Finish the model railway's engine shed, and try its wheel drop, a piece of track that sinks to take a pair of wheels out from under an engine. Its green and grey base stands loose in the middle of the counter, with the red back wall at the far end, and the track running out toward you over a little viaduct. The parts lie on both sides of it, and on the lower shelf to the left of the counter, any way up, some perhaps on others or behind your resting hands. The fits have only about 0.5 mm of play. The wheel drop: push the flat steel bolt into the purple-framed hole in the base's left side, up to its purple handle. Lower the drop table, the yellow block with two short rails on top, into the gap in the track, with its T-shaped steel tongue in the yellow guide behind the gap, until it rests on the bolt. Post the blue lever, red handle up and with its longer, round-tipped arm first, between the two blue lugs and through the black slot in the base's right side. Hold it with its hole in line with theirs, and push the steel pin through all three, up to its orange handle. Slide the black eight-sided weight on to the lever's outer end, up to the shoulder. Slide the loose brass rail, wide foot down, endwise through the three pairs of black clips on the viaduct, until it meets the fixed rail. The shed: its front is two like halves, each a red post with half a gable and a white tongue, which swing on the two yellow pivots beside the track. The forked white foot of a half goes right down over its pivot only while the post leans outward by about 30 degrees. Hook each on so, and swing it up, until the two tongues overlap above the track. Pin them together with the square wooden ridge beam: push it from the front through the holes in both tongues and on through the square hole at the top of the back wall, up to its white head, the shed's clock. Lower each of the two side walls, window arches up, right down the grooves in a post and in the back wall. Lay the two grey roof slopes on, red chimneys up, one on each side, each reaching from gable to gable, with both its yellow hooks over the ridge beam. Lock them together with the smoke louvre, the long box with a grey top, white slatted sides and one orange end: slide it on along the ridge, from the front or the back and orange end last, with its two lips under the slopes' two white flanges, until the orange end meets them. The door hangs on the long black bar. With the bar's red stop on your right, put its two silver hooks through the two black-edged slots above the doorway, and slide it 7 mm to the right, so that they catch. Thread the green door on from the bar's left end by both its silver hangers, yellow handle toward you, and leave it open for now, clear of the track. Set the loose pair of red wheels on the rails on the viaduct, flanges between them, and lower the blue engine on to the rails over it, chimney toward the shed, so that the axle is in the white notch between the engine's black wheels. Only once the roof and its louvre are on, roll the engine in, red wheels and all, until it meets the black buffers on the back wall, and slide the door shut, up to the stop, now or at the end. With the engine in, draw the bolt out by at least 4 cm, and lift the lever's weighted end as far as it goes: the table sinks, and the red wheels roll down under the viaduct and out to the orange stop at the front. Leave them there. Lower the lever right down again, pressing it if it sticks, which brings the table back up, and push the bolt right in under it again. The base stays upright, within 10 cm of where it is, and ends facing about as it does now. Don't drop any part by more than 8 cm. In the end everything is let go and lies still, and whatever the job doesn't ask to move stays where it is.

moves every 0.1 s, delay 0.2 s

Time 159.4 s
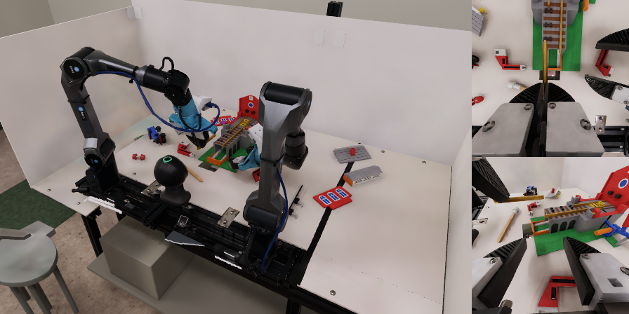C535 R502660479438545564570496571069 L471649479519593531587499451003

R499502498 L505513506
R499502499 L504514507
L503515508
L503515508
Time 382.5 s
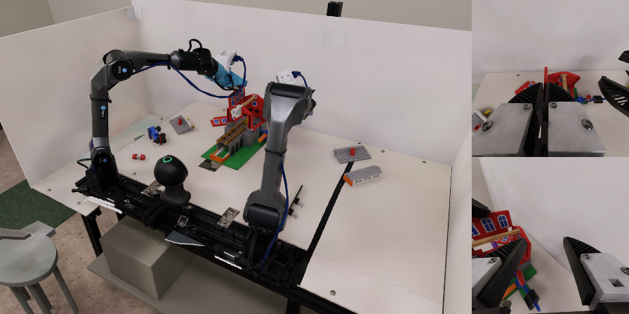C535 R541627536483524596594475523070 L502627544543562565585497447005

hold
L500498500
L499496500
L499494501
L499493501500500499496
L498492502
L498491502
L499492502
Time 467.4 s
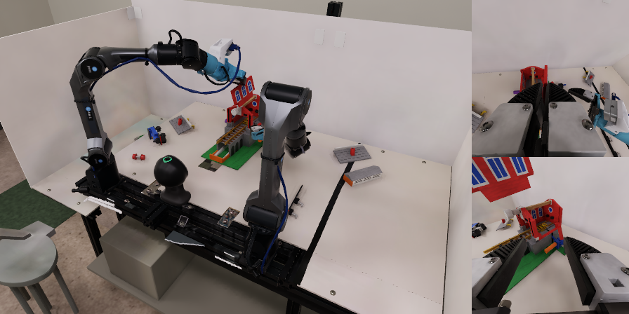C535 R527644505474526593596500527070 L507609516560555558575486436006

L521512525500495509495
L519514522499495508495
L516514518498495507495
L513513515498496506495
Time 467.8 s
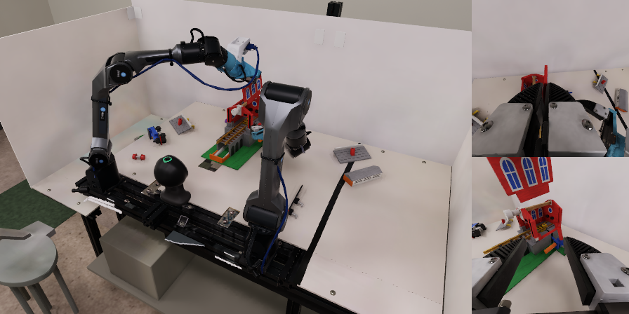C535 R527644505474526593596500527070 L516612526551559563580495440006

L508508509498497504495
L505508505499498503495
L503509503
L503509502499499501495
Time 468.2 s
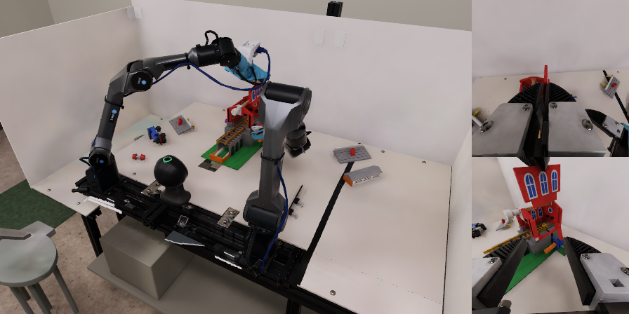C535 R527644505474526593596500527070 L520616531544563564583499444006

L503509502
L503508503499499501495
L503507503
L503506503499499500495
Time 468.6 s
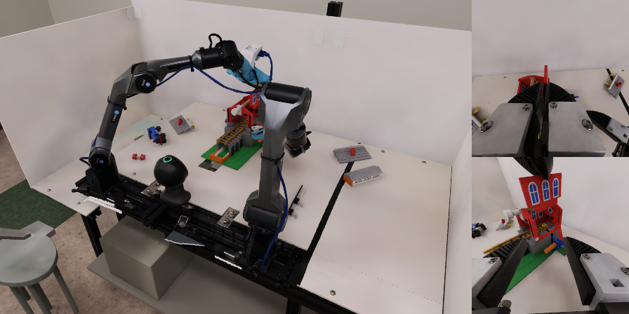C535 R527644505474526593596500527070 L521620531542565564583500445006

L501505502
L501502501
hold
hold
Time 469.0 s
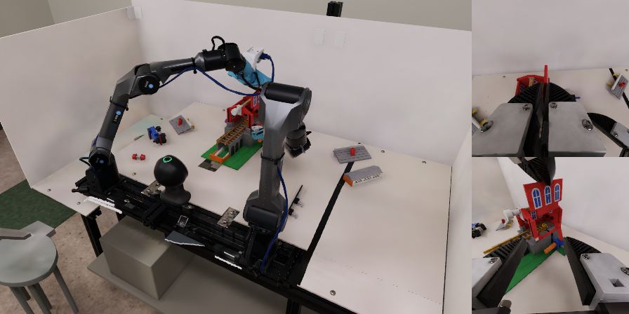C535 R527644505474526593596500527070 L522622532540566564584501446006

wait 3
L501502499
L502506498
L502509498
L502511499
L501508500
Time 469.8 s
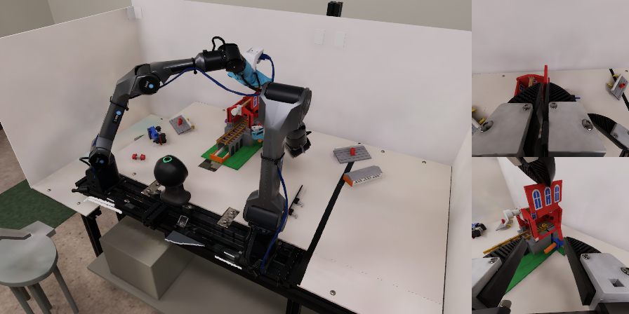C535 R527644505474526593596500527070 L522623532540566564585500447006

L501504500
L501502500
L501501500
L500500501502500499495
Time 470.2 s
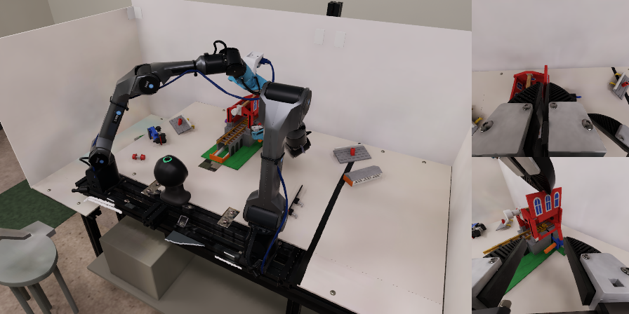C535 R527644505474526593596500527070 L522626532540567563585500447006

L498500502
L498501502
L498501501
L497501501
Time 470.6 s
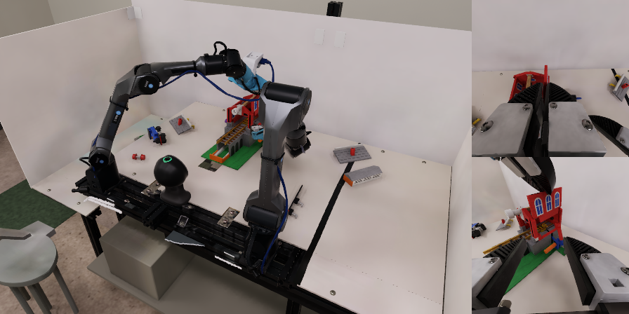C535 R527644505474526593596500527070 L522626532540566564585499448006

L497501501
L497502501
L497502501
L497502501
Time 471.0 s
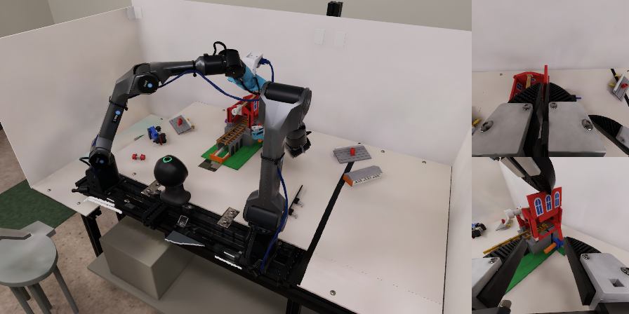C535 R527644505474526593596500527070 L522626532541565564585499447006

L497502501
L497504500
L498505499
L499505498
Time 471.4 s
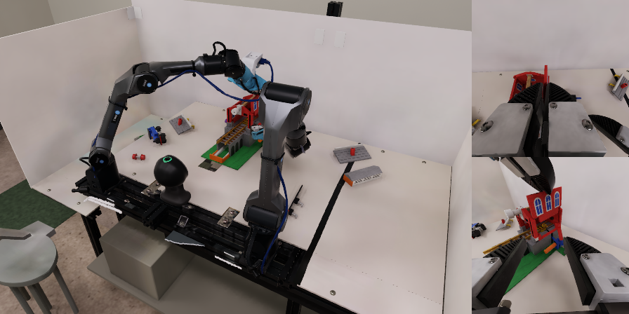C535 R527644505474526593596500527070 L522626532541565564585498447006

L499505498
L498505498
L498504497
L498505497
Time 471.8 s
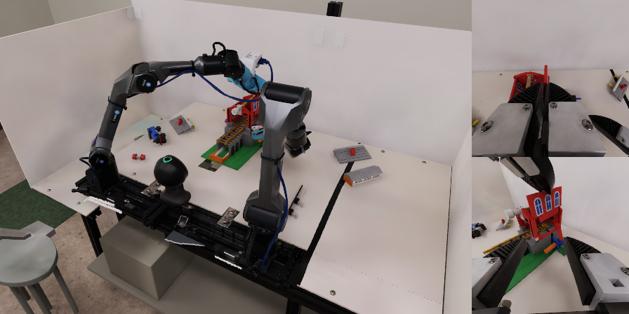C535 R527644505474526593596500527070 L522626532542564564585498447006

L498505498
L498505498
L498505498
L498505498
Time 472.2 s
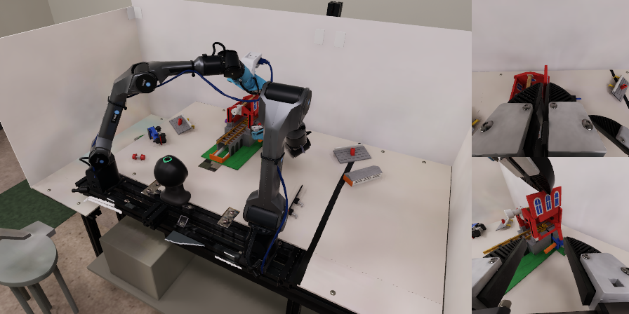C535 R527644505474526593596500527070 L522626532542564564585498447006

L498504498
L499504499
L499504499
L499504499
L499503499
L499503500
L499503500
L499503500
L499503500
L499502500
L499502500
L500502500
L501500500
L501498500
L502496500
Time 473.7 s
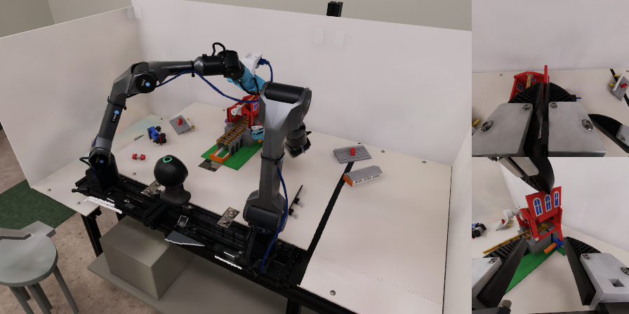C535 R527644505474526593596500527070 L522626532542564565585499447006

L502494501
L504490501
L504485502
L504484502501500497495
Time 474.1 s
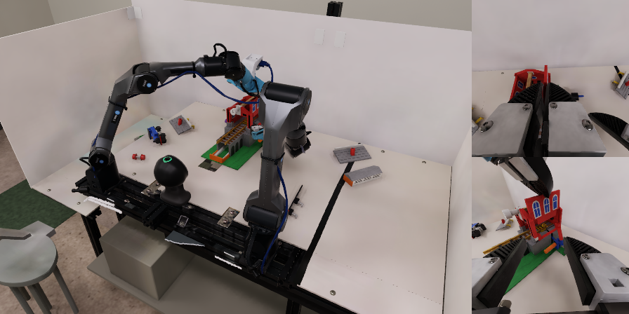C535 R527644505474526593596500527070 L521628532539566564585502447006

L503485502501500496495
L503484502501500496495
L503484502501500496495
L503484502501500496495
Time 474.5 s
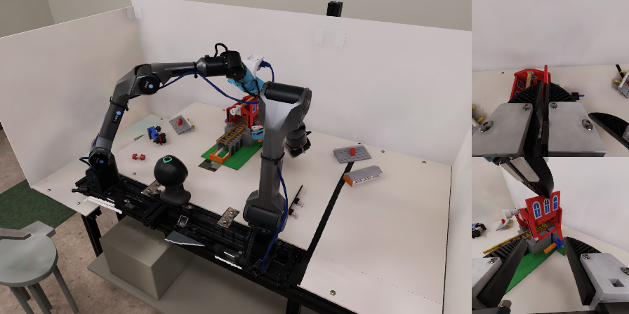C535 R527644505474526593596500527070 L521628532538567564585503447006

L503484502501500496495
L503486502501500496495
L503489501501500496495
L502492501500500497495
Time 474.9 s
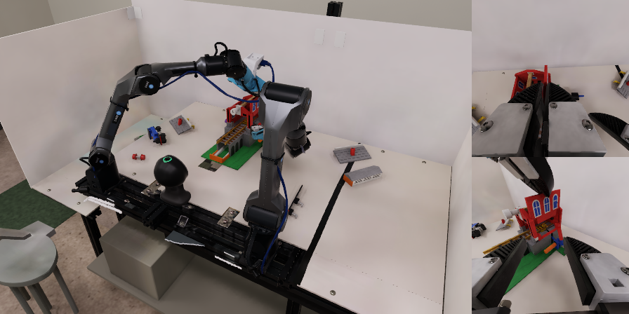C535 R527644505474526593596500527070 L521627532538567564585502447006

L502494500
L502494500
L502496499
L501497500
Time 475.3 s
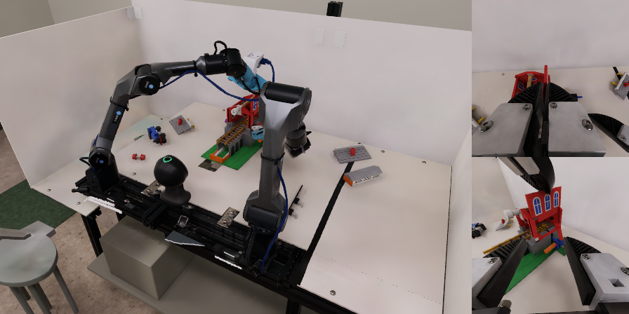C535 R527644505474526593596500527070 L522626532539566564585502447006

L501498500
L501498499
hold
hold
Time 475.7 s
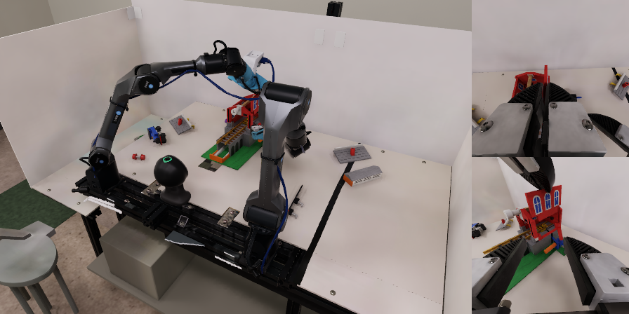C535 R527644505474526593596500527070 L522625532539566564585501447006

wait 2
L500502501
L499503502
L499504502
L499506502
L498507501
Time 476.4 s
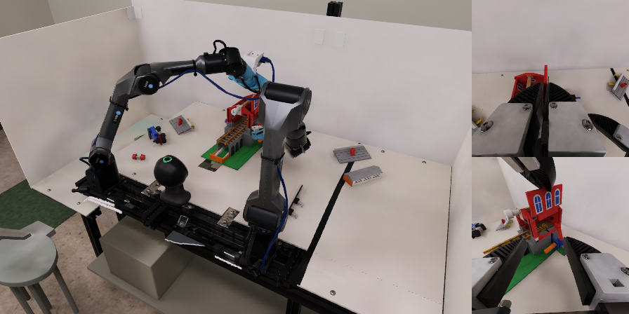C535 R527644505474526593596500527070 L522625532540565564585500447006

L498507501
L498505501
L498503501
L497503501
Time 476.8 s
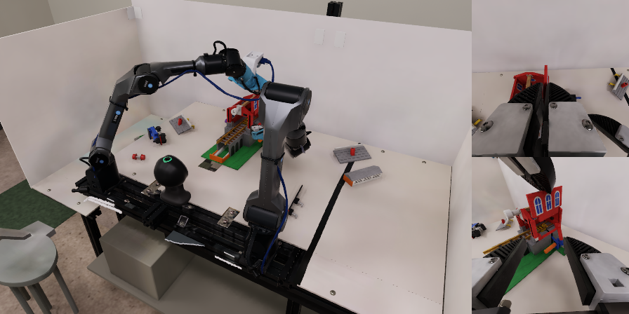C535 R527644505474526593596500527070 L522626532541565564585500447006

L497503502
L497503502
L497503502
L497502502
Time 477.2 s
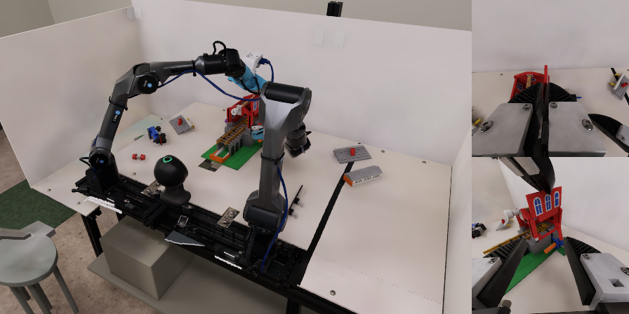C535 R527644505474526593596500527070 L522626532541566564585499447006

L497502502
L498502501
L498503500
L499504500
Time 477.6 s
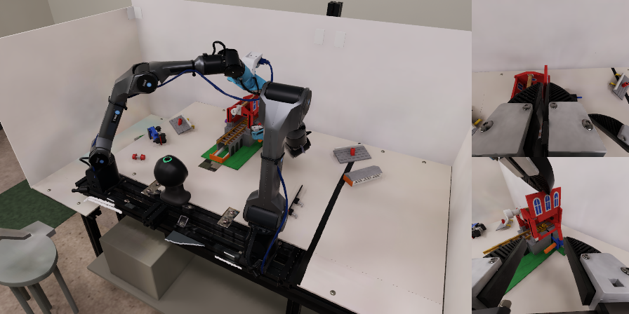C535 R527644505474526593596500527070 L521626532541566564585499447006

L499505500
L499504500
L499504500
L499503499
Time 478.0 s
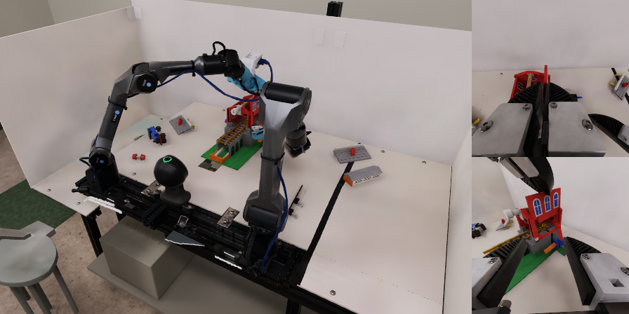C535 R527644505474526593596500527070 L521627532541566564585499447006

L499502498
L499502498
L499502498
L499501498
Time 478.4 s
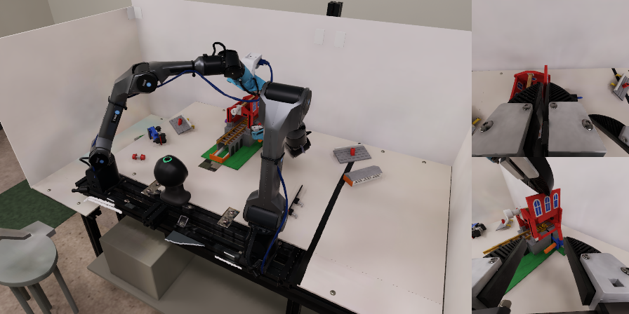C535 R527644505474526593596500527070 L521627532540566564585499448006

L499502498
L499502499
hold
hold
hold
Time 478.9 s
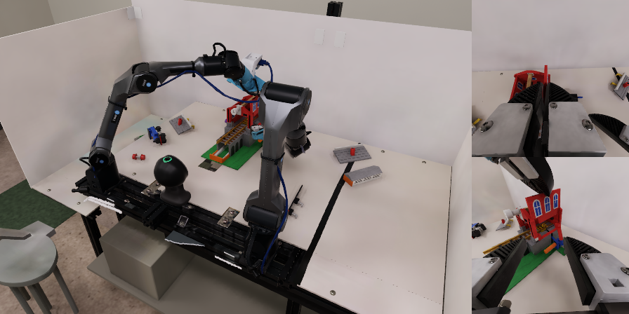C535 R527644505474526593596500527070 L521627532540565564585500447006

L500501500500501500495
hold
L501502500499502501495
L502502500
L502502501498501501495
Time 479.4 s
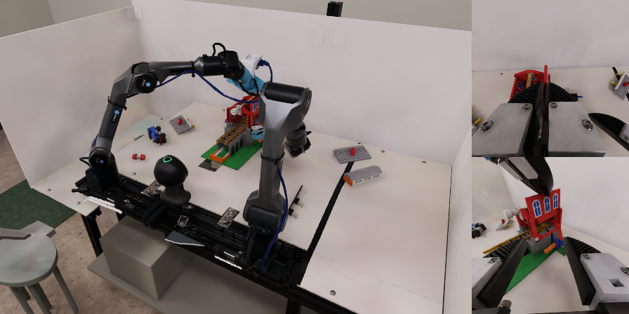C535 R527644505474526593596500527070 L521627532540565564585500447006

L502502502498501501495
L502502503497500501495
L501504503497500502495
L501506503497499502495
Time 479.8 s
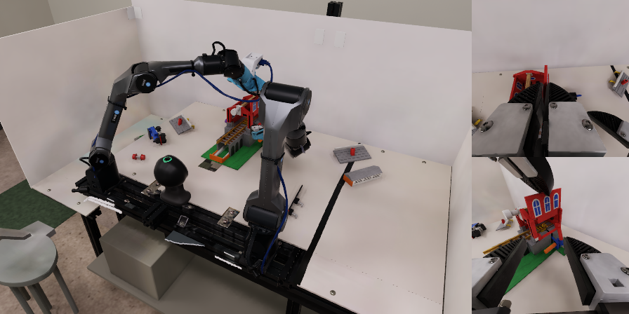C535 R527644505474526593596500527070 L522627531541566563583500445006

L501506502498499501495
L501506502
L500504501499498500495
L500502501
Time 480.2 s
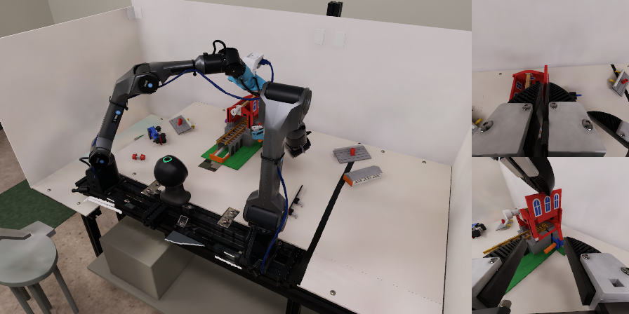C535 R527644505474526593596500527070 L522627532540568562583500445006

hold
L500501501499498500495
L499501500
hold
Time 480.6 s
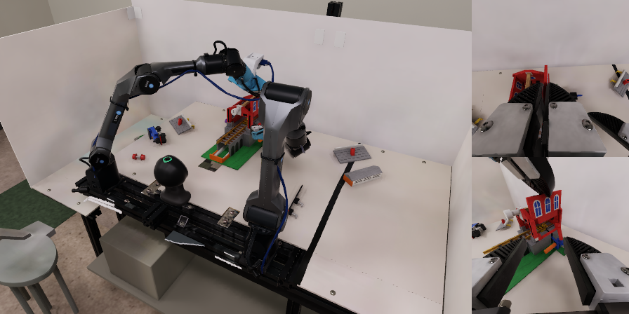C535 R527644505474526593596500527070 L522628532540568562584500446006

L499501500500498500495
L500501501
L499501502499499501495
L500501502
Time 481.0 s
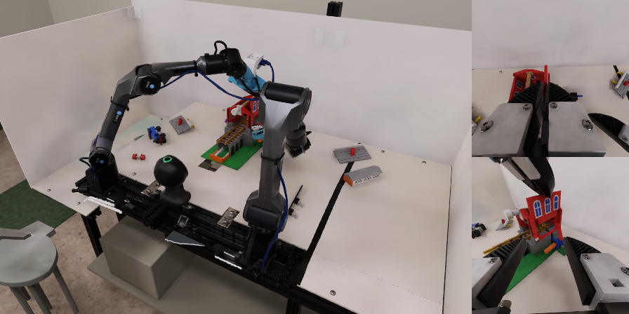C535 R527644505474526593596500527070 L522628532539569562585500447006

L500501502
L501502501
L501502502500501501495
L501502502499502501495
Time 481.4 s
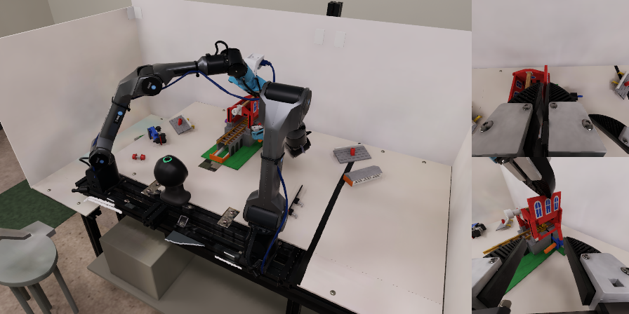C535 R527644505474526593596500527070 L522629532538569562585500448006

L501502501
L501502501
L501503501
L502503500
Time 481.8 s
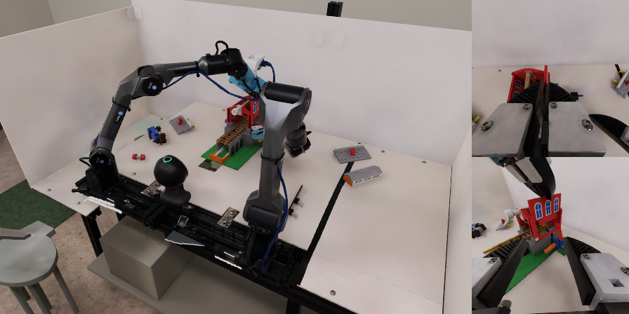C535 R527644505474526593596500527070 L522630533538570560585500447006

L502504500
L502503500
L502503500
L502502500
L502502500
L502502500
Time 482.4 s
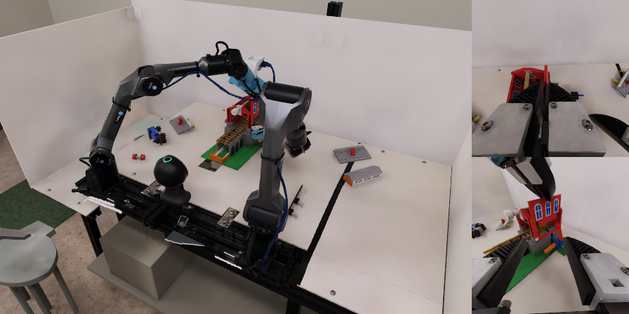C535 R527644505474526593596500527070 L522630533537571560585500447006

L502501500
hold
hold
hold
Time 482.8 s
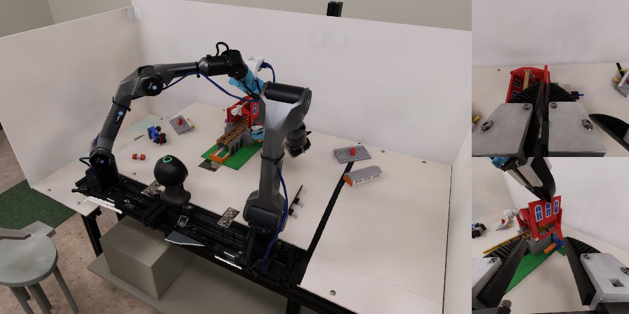C535 R527644505474526593596500527070 L522631533538571560585500447006

hold
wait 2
L500508500
L501515500
L501514500
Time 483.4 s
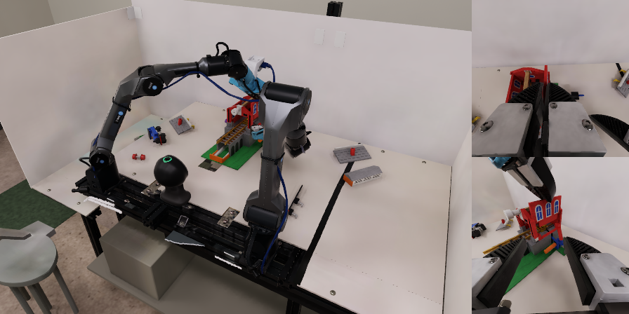C535 R527644505474526593596500527070 L522631533538571560585500447006

L500511501
L500509501
L500509501
L500507501
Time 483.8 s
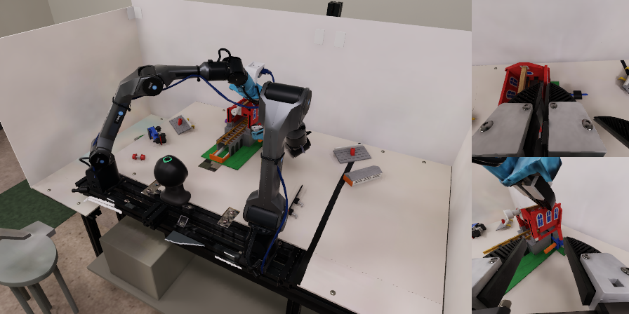C535 R527644505474526593596500527070 L522636533537571560585501447006

L500505501
L500505500
L500505500
L501504500
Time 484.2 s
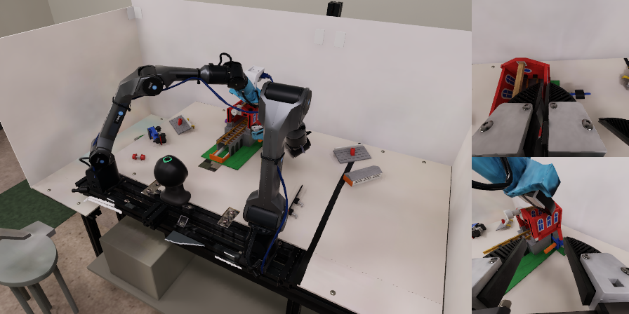C535 R527644505474526593596500527070 L522640533537571560585501447006

L500501500
L500501500
hold
hold
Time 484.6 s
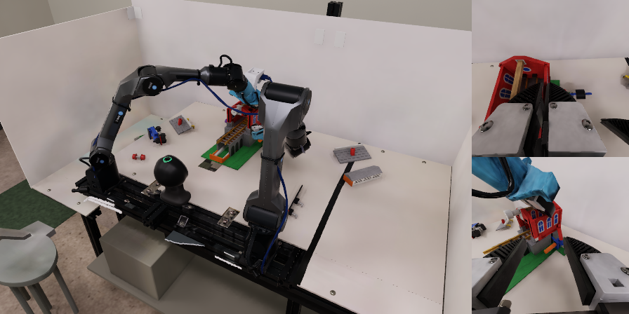C535 R527644505474526593596500527070 L522642533538570560585500447006

L500501500499500500514
L500501500499500500514
L500500500500500500510
hold
